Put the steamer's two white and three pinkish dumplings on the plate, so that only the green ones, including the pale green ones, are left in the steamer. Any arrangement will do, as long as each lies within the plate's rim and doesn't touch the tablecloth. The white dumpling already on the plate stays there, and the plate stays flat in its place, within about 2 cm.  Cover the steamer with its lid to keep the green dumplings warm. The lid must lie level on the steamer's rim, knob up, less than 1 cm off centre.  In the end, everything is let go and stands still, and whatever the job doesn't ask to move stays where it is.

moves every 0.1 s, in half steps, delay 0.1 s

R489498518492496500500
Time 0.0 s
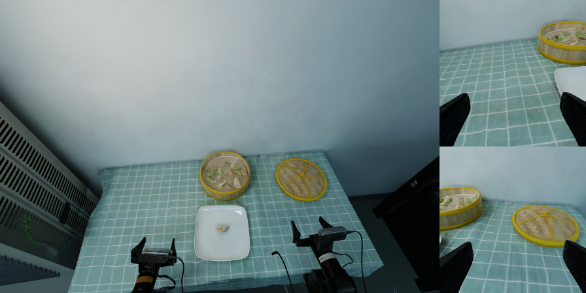C550 R577698317493522597599495509100 L439703305500535594600508496099

R477494537482490498500
R462486556476486497500
R453476567476482497500
R447478570475482496500
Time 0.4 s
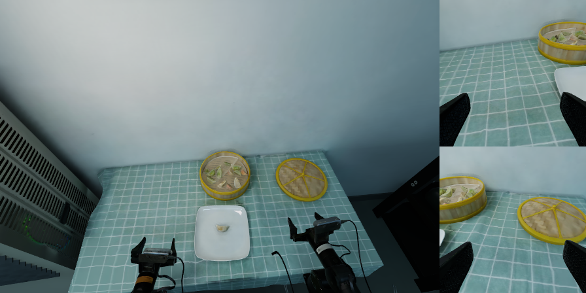C550 R573698323488535593599495515100 L439703305500535594600508496099

R444482570473482494500
R442488567473484494500
R440492565475484493500
R441498559473486492500
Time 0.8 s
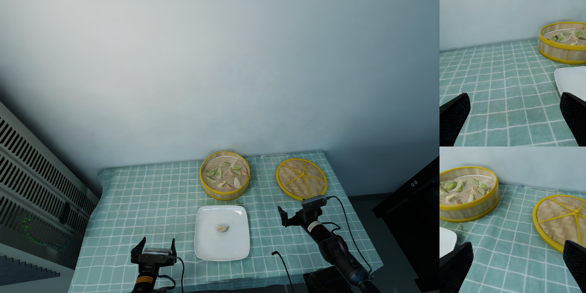C550 R565695334480549585597497525100 L439703305500535594600508496099

R438502557474486489500
R438506554474486489500
R438506554475486490500
R435510551476484489500
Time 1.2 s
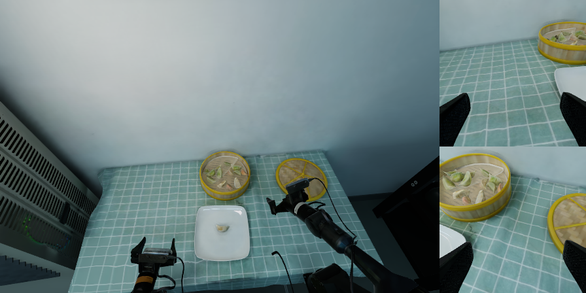C550 R555695344476563574594496533100 L439703305500535594600508496099

R432508551476484489500
R430510548478486490500
R431512546478486490500
R430514545478488490500
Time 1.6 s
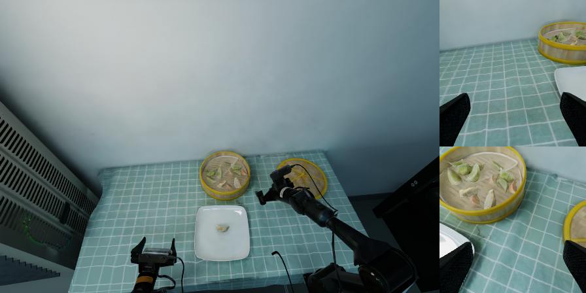C550 R544696353475573564591496540100 L439703305500535594600508496099

R429516543479488489500
R429518541481488491500
R432518541481488491500
R432520541482488492500
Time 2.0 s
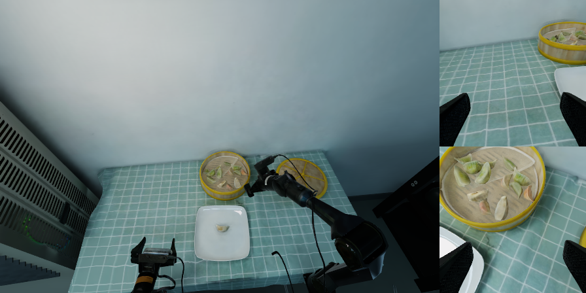C550 R533698362475581554589497546100 L439703305500535594600508496099

R432520538483488491500
R451516523489492494500
R458514519490494495500
R462514518492494494500
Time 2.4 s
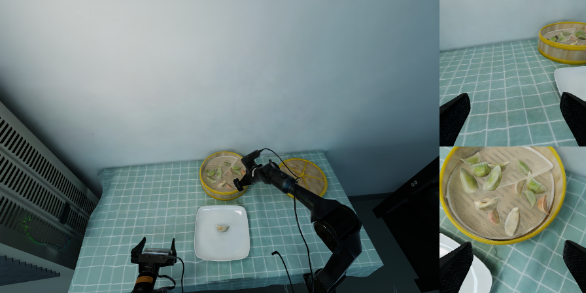C550 R523700368476585546586497551100 L439703305500535594600508496099

R461514519492494494500
R465512515493494495500
R473512511494496497500
R478510509494496497500
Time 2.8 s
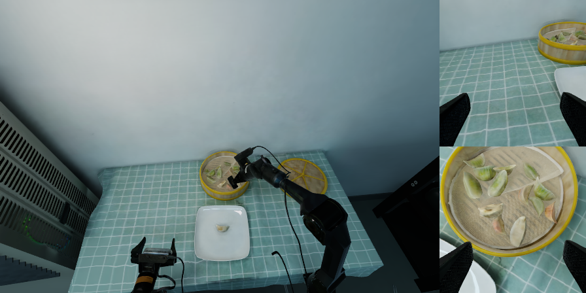C550 R518702372477587543585497553100 L439703305500535594600508496099

R480508508496496498500
R481508506496496498500
R480506505
R480506505496496498500
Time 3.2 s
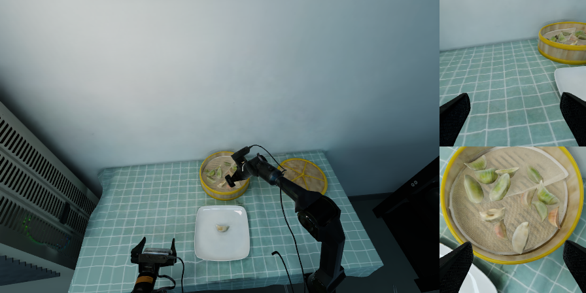C550 R515703374477588541584497553100 L439703305500535594600508496099

R484506504
R489506499
R493504498
R494502497
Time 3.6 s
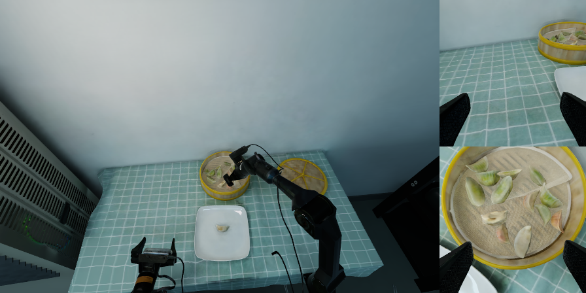C550 R513704375477589540584497554100 L439703305500535594600508496099

R494502497
R494502497
R494502497
R497502497
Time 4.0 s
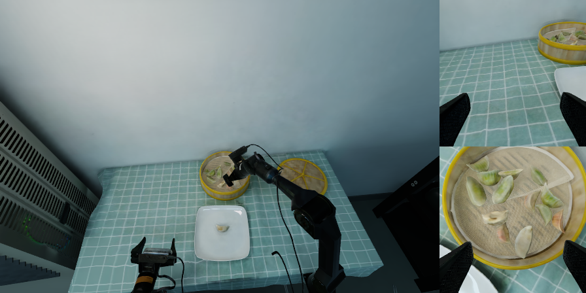C550 R513704374477589539584497554100 L439703305500535594600508496099

hold
hold
hold
R493512498493492495482
R487526495486484494482
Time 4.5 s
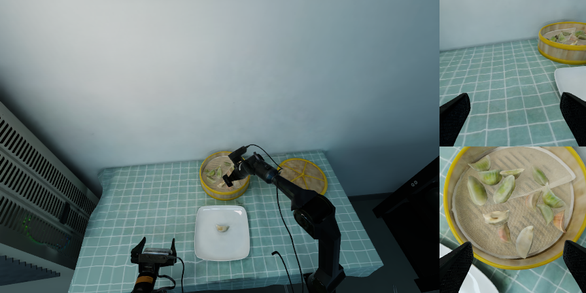C550 R513704374477589539583497555096 L439703305500535594600508496099

R483534494482478492466
R486534491482478492475
R489528494483480494487
R493522495487484495500
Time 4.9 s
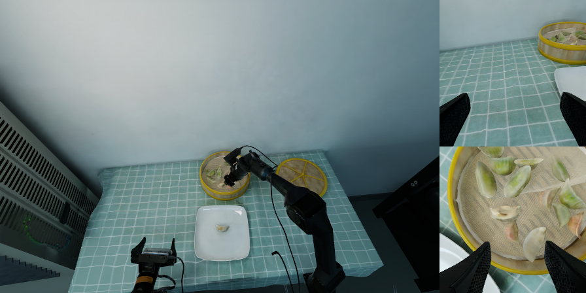C550 R509709373477593528576500565058 L439703305500535594600508496099

R496518498490488495483
R500516500492490497483
R500516500492492497491
R500516500492492497500
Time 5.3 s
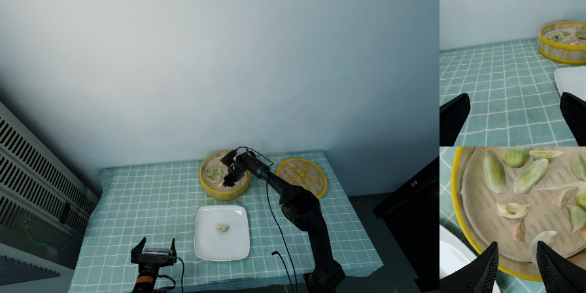C550 R507712372477595520571502571041 L439703305500535594600508496099

R501512501492494497500
R503506503496496498500
R507500505
R507498505
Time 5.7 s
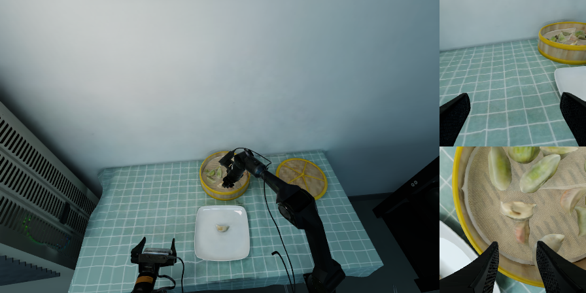C550 R506714372478596516567504574041 L439703305500535594600508496099

R507498505
R508498506
R507498505
R506498503
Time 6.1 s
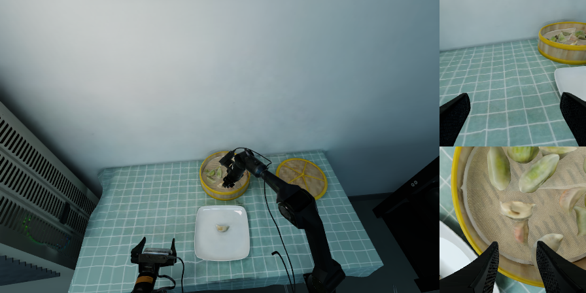C550 R507714372478596516568504574041 L439703305500535594600508496099

hold
hold
hold
R497520503499500499493
R494540503497500497493
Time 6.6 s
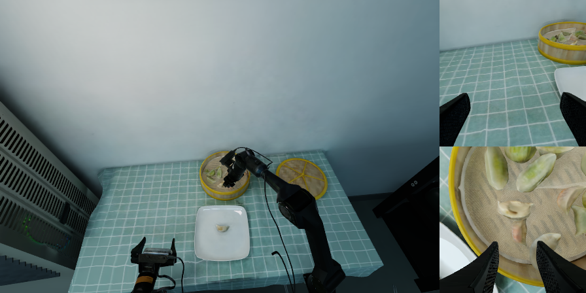C550 R507714372478596516568504573039 L439703305500535594600508496099

R496540504
R491542505
R488538505
R488538505
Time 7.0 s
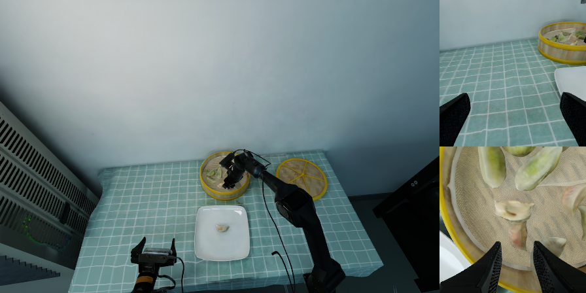C550 R507720373479597514568504573035 L439703305500535594600508496099

R490538501
R492536500
R493528498
R493526498
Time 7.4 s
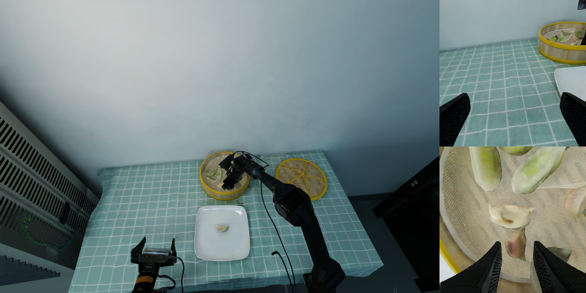C550 R506724374479597515569504573035 L439703305500535594600508496099

R492526497
R492528497
R492528497
R490522495
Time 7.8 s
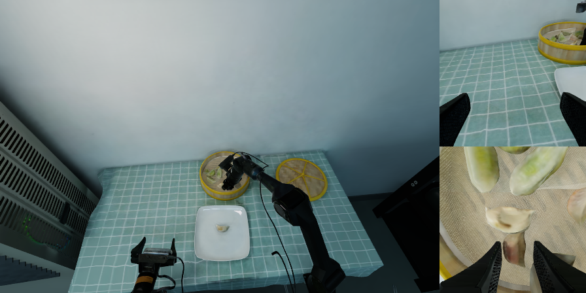C550 R506726375479597515569504573035 L439703305500535594600508496099

R492516494
R492512494
R492510494
R492510494
R492510494
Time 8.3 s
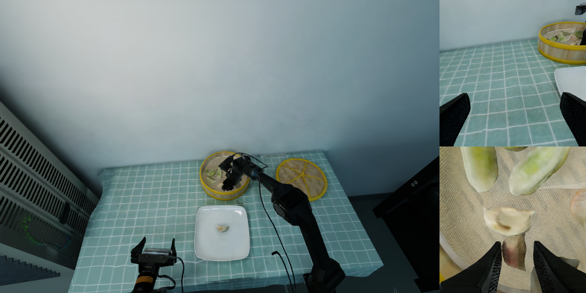C550 R506727375479597515569504573035 L439703305500535594600508496099

R495510494
R499508496
R500506497
R500504497
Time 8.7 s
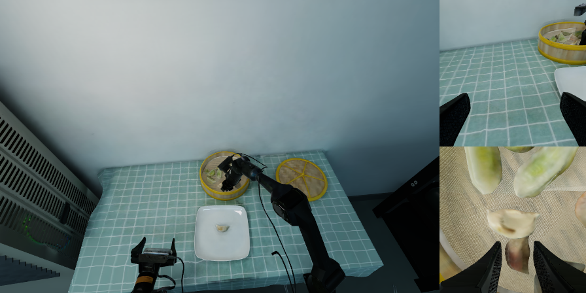C550 R505728374478596515568504573034 L439703305500535594600508496099

R500504497
R500504497
R500504497
R500504497
R500504497
R500504497
R501504499
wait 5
R501502499497500500494
R501502499497500500494
R501502499497500500488
R500502497497500500488
R501502499499500499488
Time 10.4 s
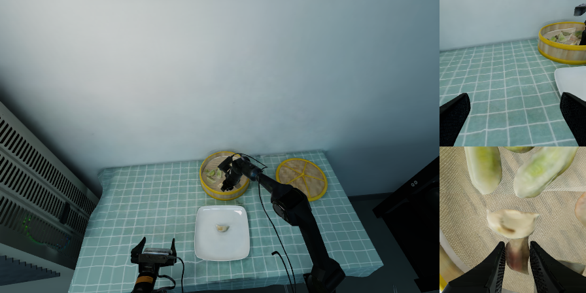C550 R505728375478596515568504573026 L439703305500535594600508496099

R500502500500500500494
R500500500500500500494
R500500500500500500494
R500502500500500500504
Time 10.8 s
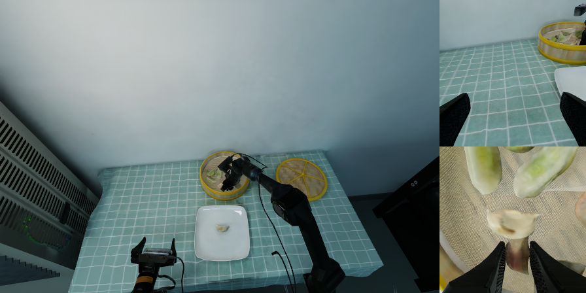C550 R505728375478596515568504573026 L439703305500535594600508496099

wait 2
R503466500503500503500
R504432499504500504500
R507394496510500508500
R507356496515502511500
R504360483518502511500
R505388461514502509500
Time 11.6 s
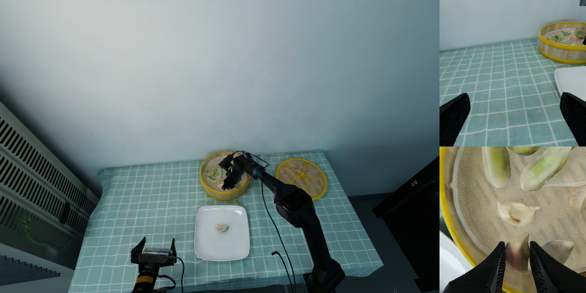C550 R506718372477596515567505574026 L439703305500535594600508496099

R506430438510502505500
R508460428507502502500
R505474431508502503500
R506478435510502505500
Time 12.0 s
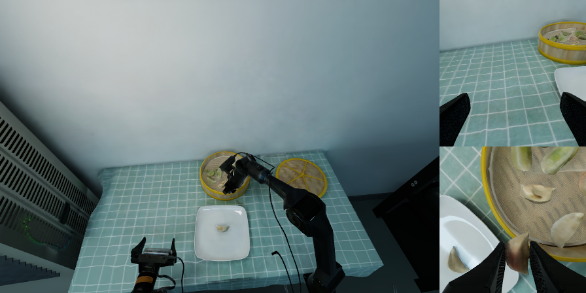C550 R507711359477596514567506574026 L439703305500535594600508496099

R504482439511502503500
R504484439511504503500
R504488439511504503500
R503492441510502505500
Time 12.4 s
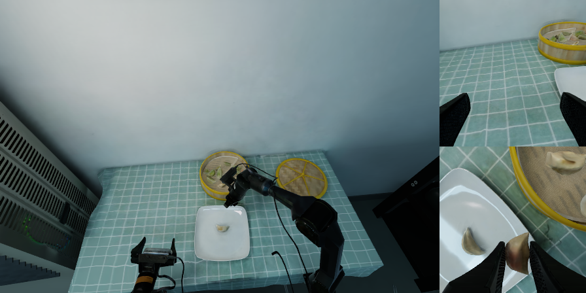C550 R508713345478597512568506573026 L439703305500535594600508496099

R503494441510502505500
R501496442510502505500
R501498442510502505500
R501498442510502505500
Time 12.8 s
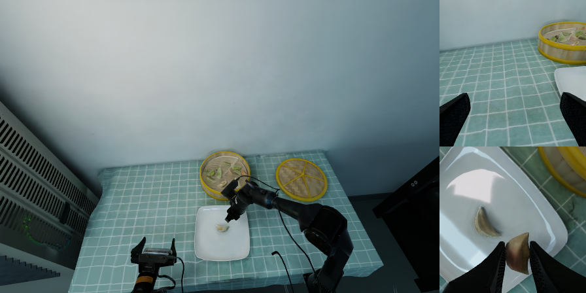C550 R509717332480597511568505573026 L439703305500535594600508496099

R500500441511502506500
R498500442511502506500
R497510452510502508500
R495516462510500508500
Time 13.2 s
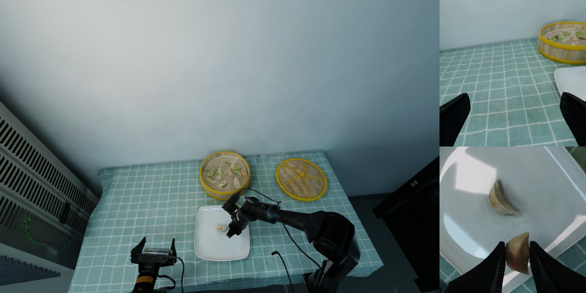C550 R511721319482598511568504573026 L439703305500535594600508496099

R492510480510500508500
R492510497509500510500
R490510509509500510500
R490514512508500509500
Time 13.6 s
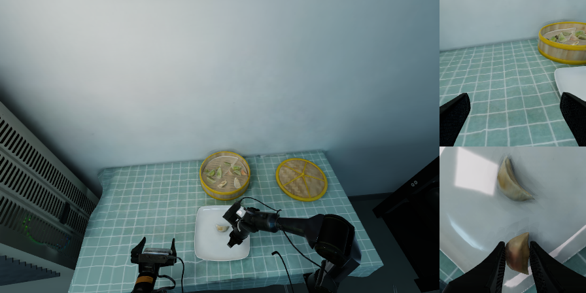C550 R511727314482598512569504573026 L439703305500535594600508496099

R491512511508500506500
R491508511508500506500
R491498511507500507500
R491496514507500507500
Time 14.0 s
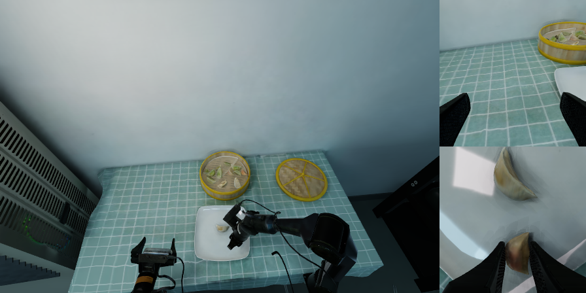C550 R511731313482598512569504573026 L439703305500535594600508496099

R491498514507500507500
R491502514507500507500
R491502514507500507500
R491496514507500507500
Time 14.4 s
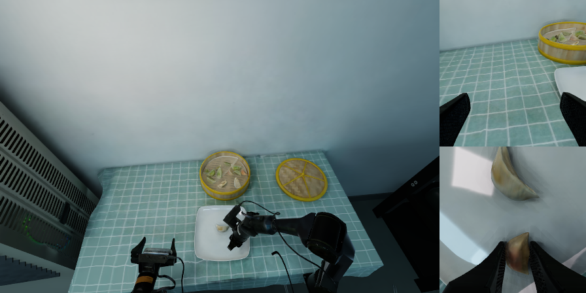C550 R511733313482598512569504572026 L439703305500535594600508496099

R491494514507500507500
R491494514507500507500
R491494514507500507500
R491494514507500507500
R491494514507500507500
R491494514507500507500
R491494514507500507500
R491494514507500507500
R491494514507500507514
R491494514507500507514
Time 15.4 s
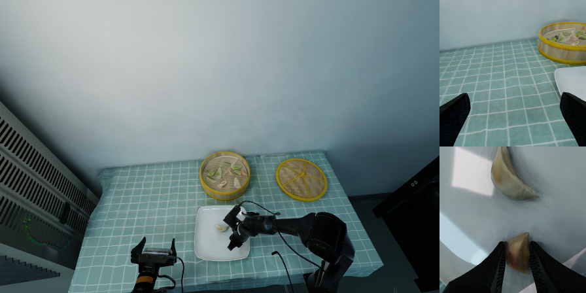C550 R511734314481597512569504572028 L439703305500535594600508496099

R492494512507500507509
R498494510506500503500
R498494510506500503500
R498494510506500503500
R498462510506500503500
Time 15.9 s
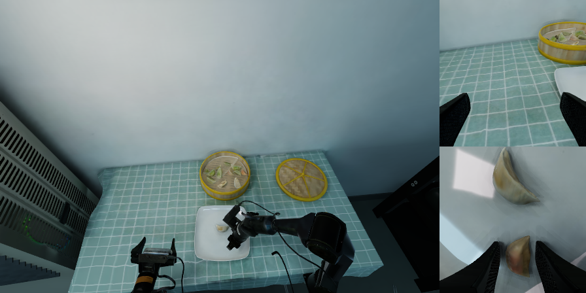C550 R510733314480597513569504573039 L439703305500535594600508496099

R498430510
R499406528506502503500
R496392549508506503500
R497410571510510502505
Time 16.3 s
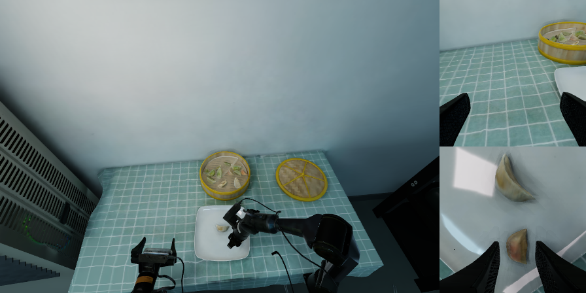C550 R511727315482598513569503572039 L439703305500535594600508496099

R502428582511512501505
R506444589513512499505
R507454591511512498500
R507458591510512496500
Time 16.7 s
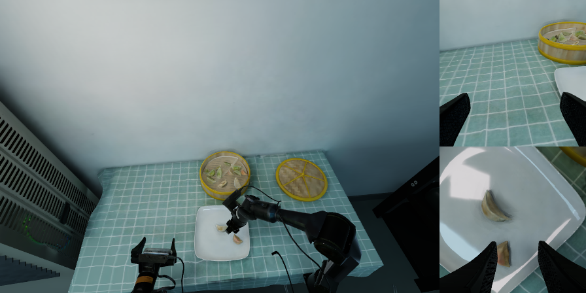C550 R511718326484597517574500567045 L439703305500535594600508496099

R508456592510512496500
R508456592513512496505
R510456591513514496505
R511458593513514496500
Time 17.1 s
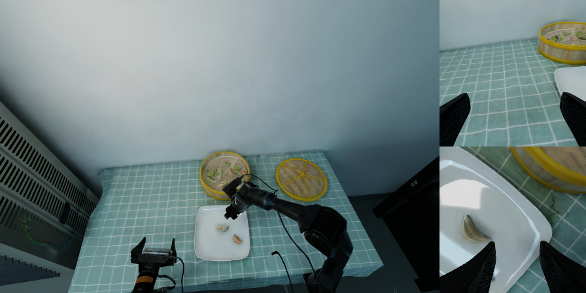C550 R511715339489597520578496562049 L439703305500535594600508496099

R511458593513514496500
R513460594511516498500
R513462594511516498500
R514466593512516495500
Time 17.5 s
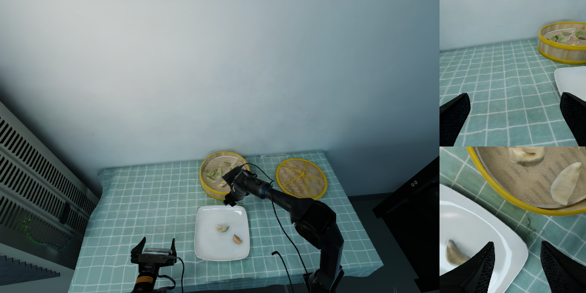C550 R512712352493597524582492556050 L439703305500535594600508496099

R514470590512516495500
R512472567511512498500
R513476559510512499500
R512480554510510499500
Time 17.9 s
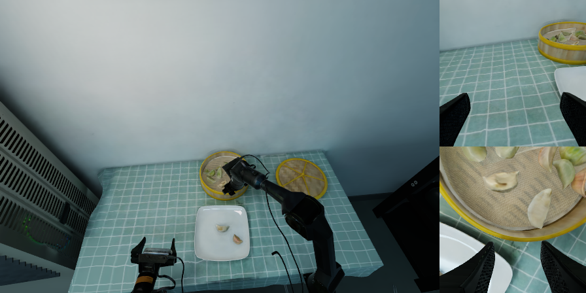C550 R513712363498596526585488551050 L439703305500535594600508496099

R512480554510510499500
R510480550510508499500
R510476537508506500500
R510478532508506500500
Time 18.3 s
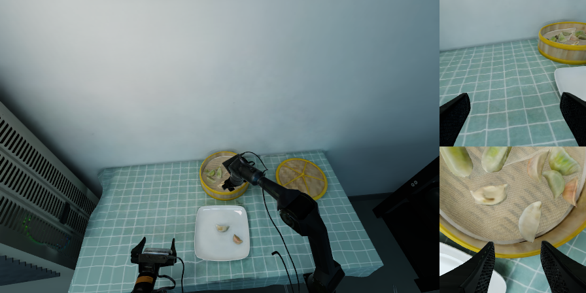C550 R513714369501596527587486548050 L439703305500535594600508496099

R509480527508506500500
R509482527508506500500
R510484529508504500500
R510484529507504502500
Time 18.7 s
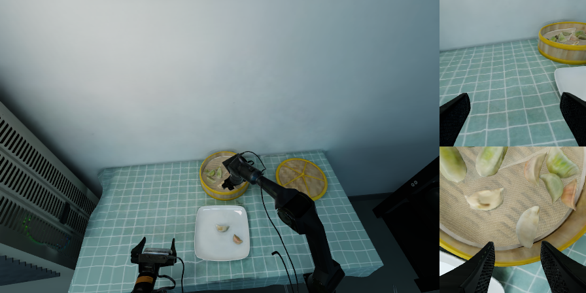C550 R513716371502596527587485547050 L439703305500535594600508496099

R510482529507504502500
R507478526507504502500
R506474522507504502500
R506470516507502502500
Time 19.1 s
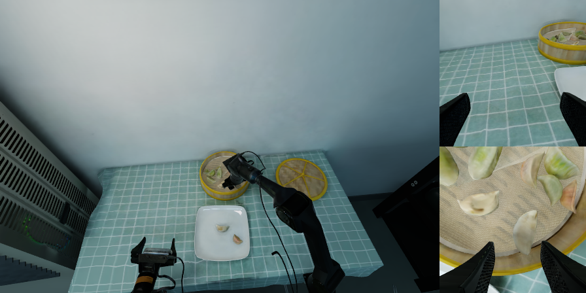C550 R514718372503596527588485546050 L439703305500535594600508496099

R506468516508502503500
R506468516508502503500
R506468516508502503500
R505470514508502503500
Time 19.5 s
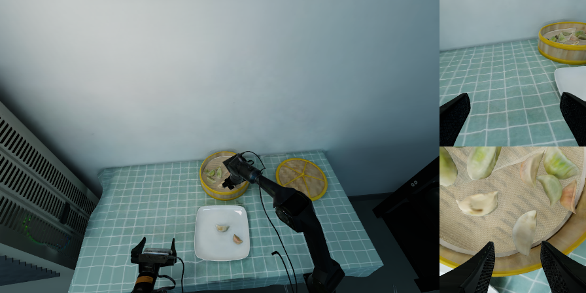C550 R514717373503596526588484545050 L439703305500535594600508496099

R502476511507502502500
R501484507
R500494503
hold
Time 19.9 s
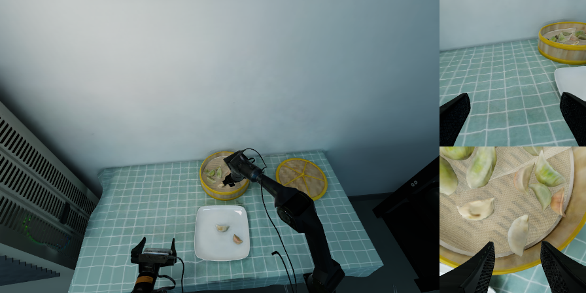C550 R514714374503595530588484545050 L439703305500535594600508496099

hold
hold
R501522501494498497494
R501540504492496494494
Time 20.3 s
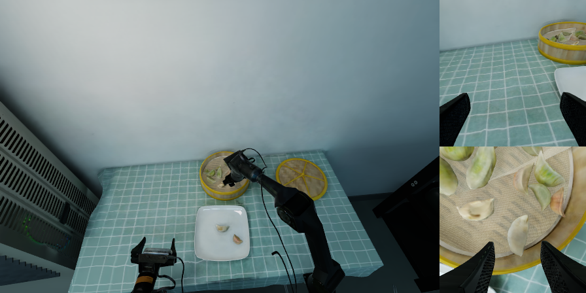C550 R514714375503595530588484544049 L439703305500535594600508496099

R503542506492496494500
R503548503492496494500
R503546503492496494500
R500542503492496497500
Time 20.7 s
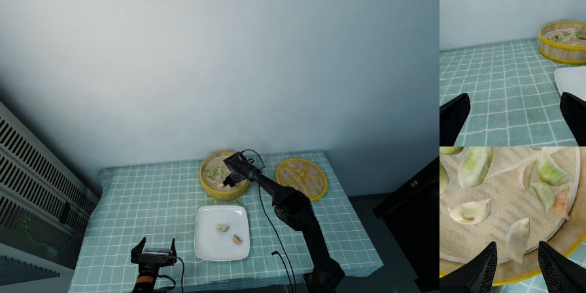C550 R515719376505596527588483545045 L439703305500535594600508496099

R500540503492496497500
R500534503493498498500
R499528499
R497526497
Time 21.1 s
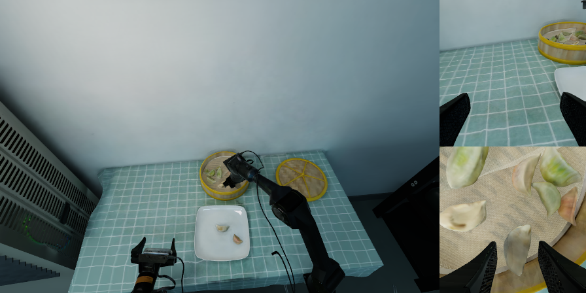C550 R515723377507596525587482546045 L439703305500535594600508496099

R497528497
R497530500
R497532500494498500500
R497528497
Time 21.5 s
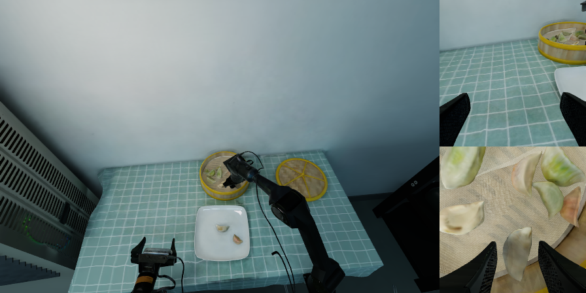C550 R515725377507597525587482546045 L439703305500535594600508496099

R494520497
R494514497
R496512496
R497512494
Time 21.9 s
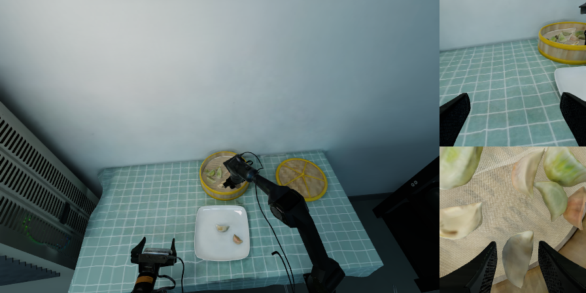C550 R515726378507597524587482546045 L439703305500535594600508496099

R497514494
R497512497
R497510497
R499506499
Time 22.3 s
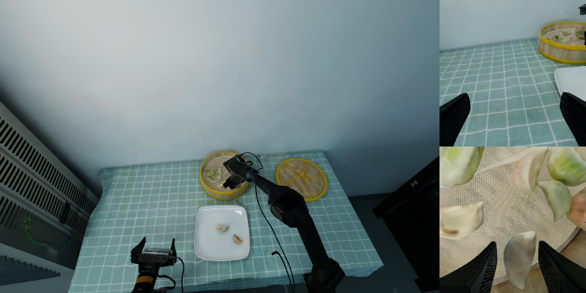C550 R515727377507597523586483547045 L439703305500535594600508496099

R500506497
R500506497
R500506497
R500506497
R500504497
R500504497
R499504499
R500504500
R499504499
R500504497
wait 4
R500504500500500500494
R500506500500500500494
R501504499500500500488
R503504500501500499488
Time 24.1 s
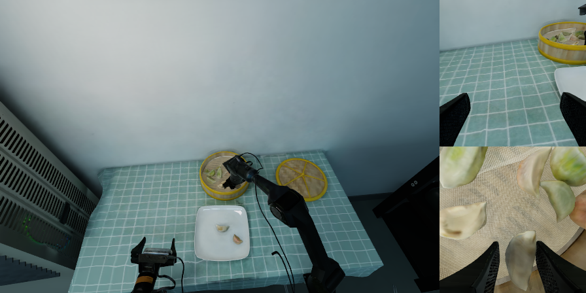C550 R514727377506597523587484547037 L439703305500535594600508496099

R506504500500500497488
R508502500500500497488
R510502502500500497488
R510502502500500497494
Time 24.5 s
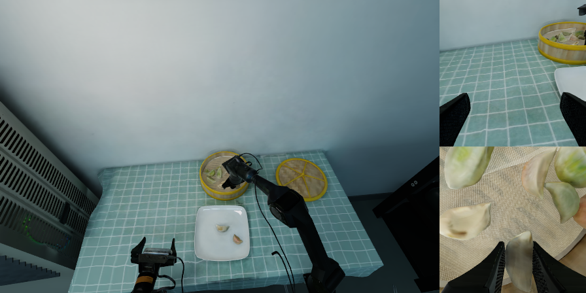C550 R514728377505597523586484548027 L439703305500535594600508496099

R510502502500502497494
R510502502500502497494
R510502502500500497504
R510502502
R510502502
R510502502
R510502502
R510502502
R510502502
R502470509507502502500
R494438517514502506500
R483400523521500511500
R473362530528500515500
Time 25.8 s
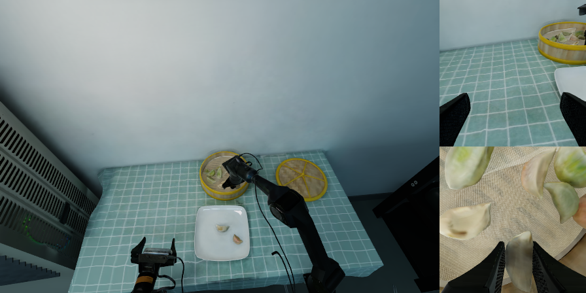C550 R514727377505597524587484547027 L439703305500535594600508496099

R469360504528498515500
R467376473522498512500
R470414443513496505500
R474446429507494502500
